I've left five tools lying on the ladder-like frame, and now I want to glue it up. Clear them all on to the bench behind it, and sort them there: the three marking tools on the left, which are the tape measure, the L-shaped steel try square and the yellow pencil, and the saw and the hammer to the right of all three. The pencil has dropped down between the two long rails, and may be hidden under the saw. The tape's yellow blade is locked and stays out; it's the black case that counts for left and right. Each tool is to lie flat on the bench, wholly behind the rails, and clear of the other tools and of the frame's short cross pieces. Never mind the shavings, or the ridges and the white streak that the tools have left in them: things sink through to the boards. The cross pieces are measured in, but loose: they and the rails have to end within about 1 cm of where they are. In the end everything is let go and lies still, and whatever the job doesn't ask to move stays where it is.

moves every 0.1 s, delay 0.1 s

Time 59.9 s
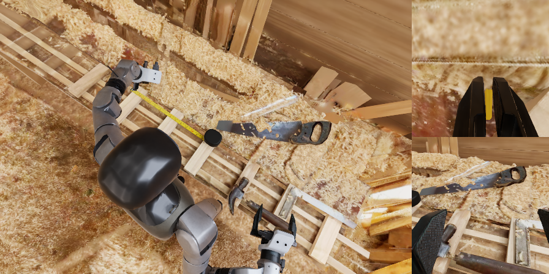C573 R551686255529530591595504469083e496689210 L442736383517595525484527405006e427676329

L503499502
L503499502
L502499502
L502499501
L503498502
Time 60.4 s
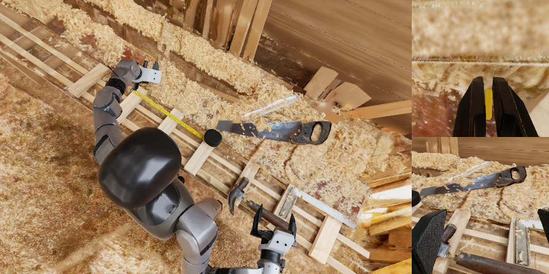C573 R551686255529530591595504469083e496689210 L442736383517595525484528405006e427676329

L503498502
L502499502
L502499501
L502499501
L502498501
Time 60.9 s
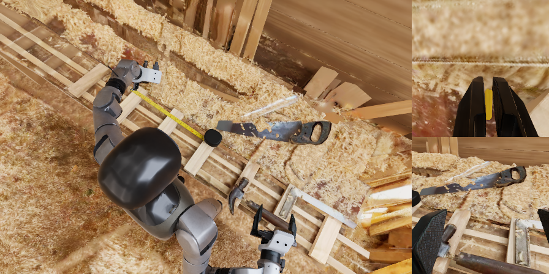C573 R551686255529530591595504469083e496689210 L442736383517595525483528405006e427676329

L501498502
L501498502
L501499502
L501498502
L501498502
